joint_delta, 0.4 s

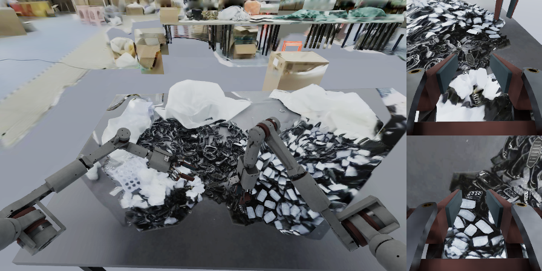R joints 146 -85 -126 -78 38 120 -62, 528 -145 115, 0 1 -100, 98 21 0, 37. L joints -127 -79 133 -65 -90 66 78, 637 46 114, -8 -87 -49, -100 8 1, 49. Torso joints 601. Base. Camera 113 0 785, 76 0 -65, 1 -100 1

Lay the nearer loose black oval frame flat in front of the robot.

R500500500500500500500499 L500500500500500500500499 B520500500
